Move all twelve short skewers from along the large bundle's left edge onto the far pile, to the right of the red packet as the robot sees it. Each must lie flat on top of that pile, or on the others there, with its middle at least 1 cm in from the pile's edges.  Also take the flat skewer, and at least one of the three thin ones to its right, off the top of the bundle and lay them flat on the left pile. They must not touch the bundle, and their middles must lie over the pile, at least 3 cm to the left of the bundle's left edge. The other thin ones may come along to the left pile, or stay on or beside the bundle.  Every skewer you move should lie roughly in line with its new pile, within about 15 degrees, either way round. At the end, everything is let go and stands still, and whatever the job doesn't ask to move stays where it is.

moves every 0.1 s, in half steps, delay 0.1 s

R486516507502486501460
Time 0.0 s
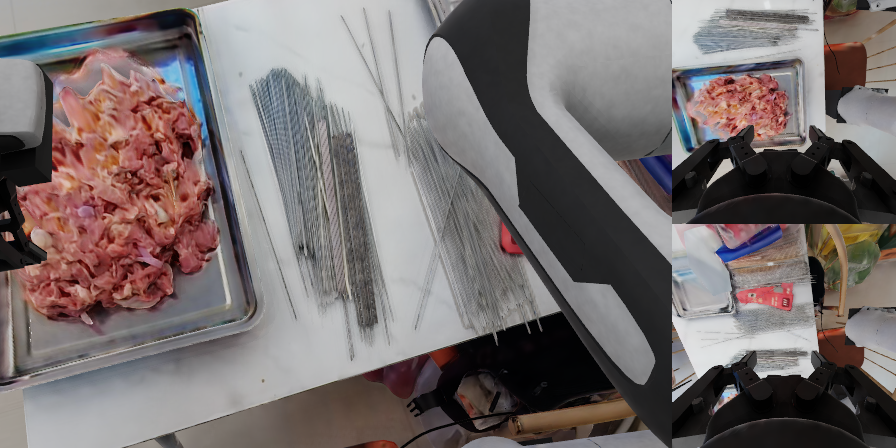C568 R543634325500600504511504401085e557553203 L427636306502600500517500401085e443553189

R473534511502474501460
R456558518502462504460
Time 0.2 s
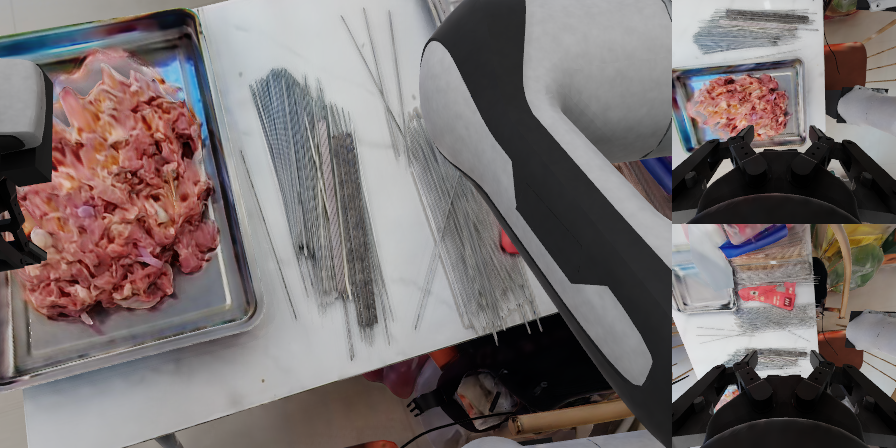C568 R541635325499600505518505402077e558553204 L427636306502600500517500401085e443553189

R448568525503452505460
R441576527504446508460
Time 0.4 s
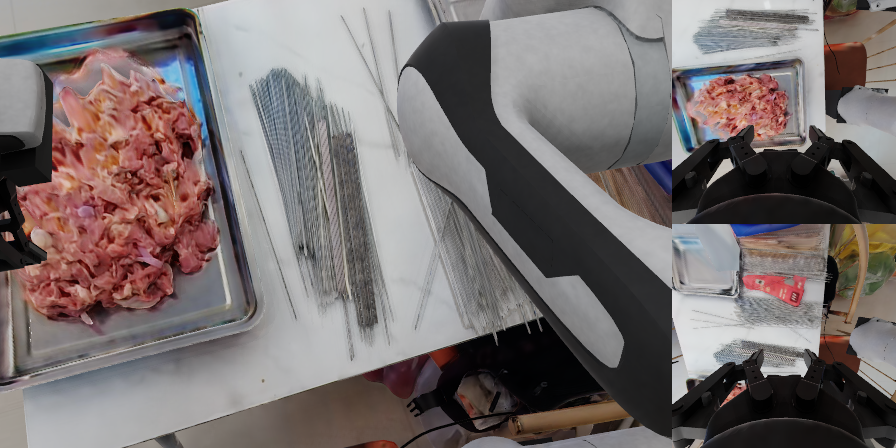C568 R536642327497600506534506406059e559551209 L427636306502600500517500401085e443553189

R437582526502440507464
R437586528502438507473
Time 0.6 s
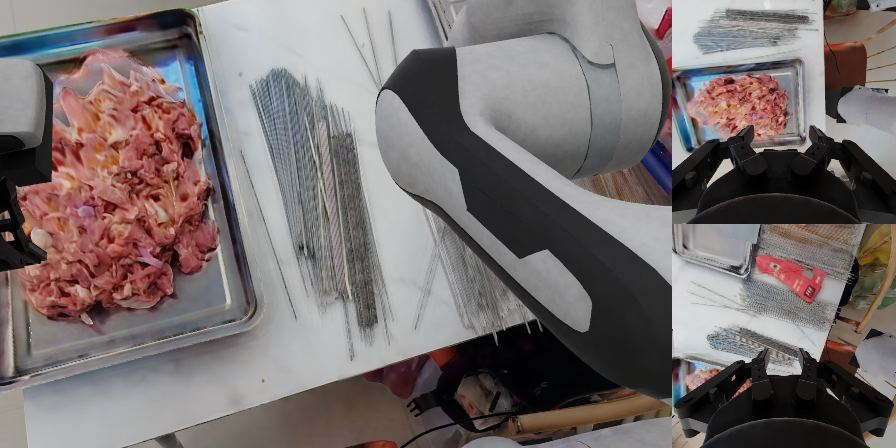C568 R530650330494600506554508416041e561549216 L427636306502600500517500401085e443553189

R439584530505440507482
R440586528505440507490
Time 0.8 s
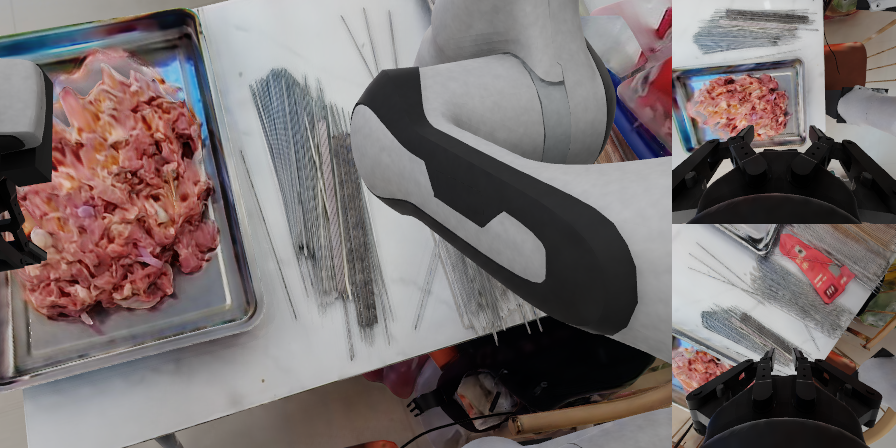C568 R523659333491599505572510431024e560546226 L427636306502600500517500401085e443553189

R438586524504440508500
R441588524502440507500
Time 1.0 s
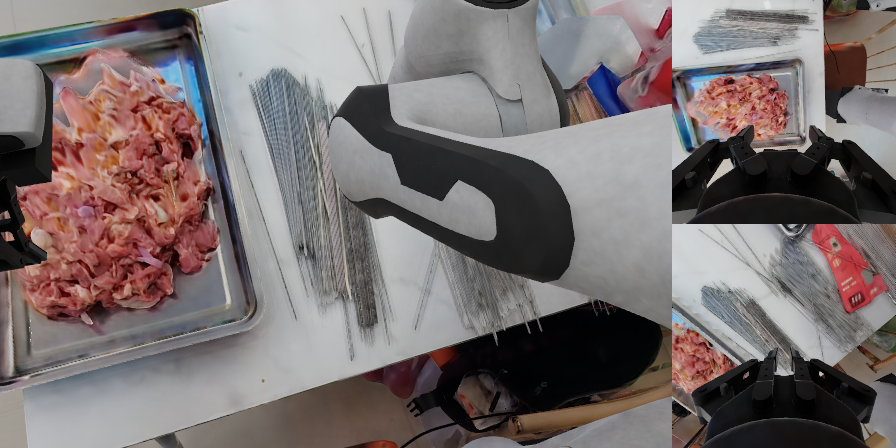C568 R517668335487599504586513450019e557545237 L427636306502600500517500401085e443553189

R444588526504440508500
R452582520502446507500
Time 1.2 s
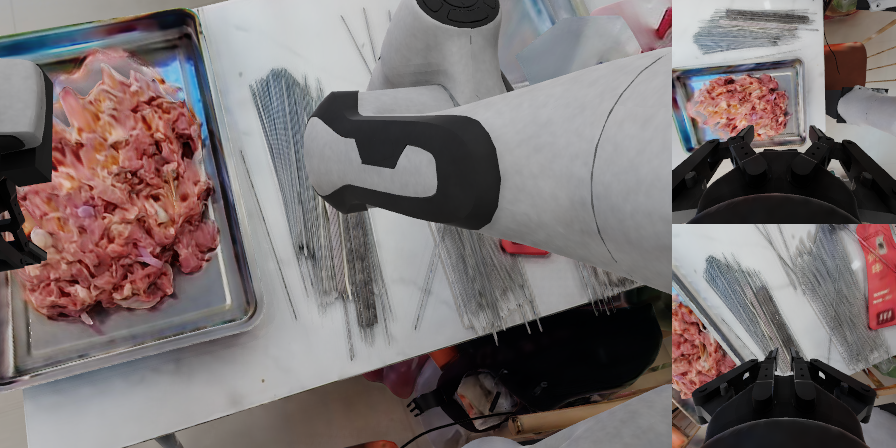C568 R511678337485599502595515472018e552545248 L427636306502600500517500401085e443553189

R460574516502454507500
R471558513503462505500
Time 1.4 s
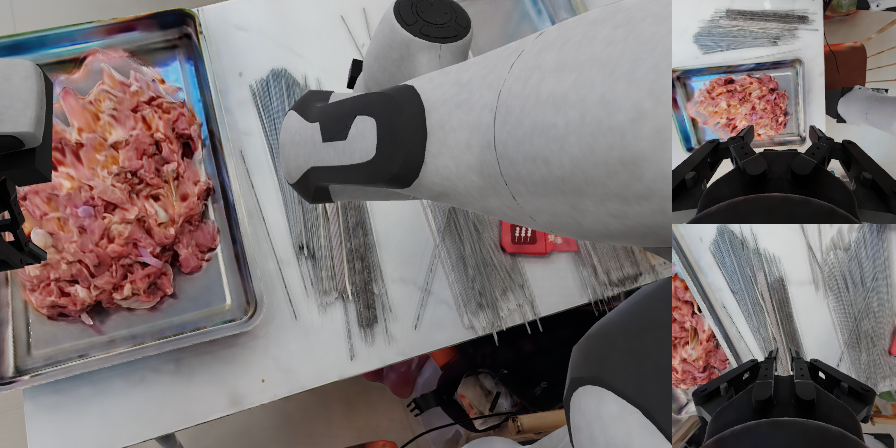C568 R506687339482598499598517491018e545547258 L427636306502600500517500401085e443553189

R478550508503470505500
R487536503502484501500
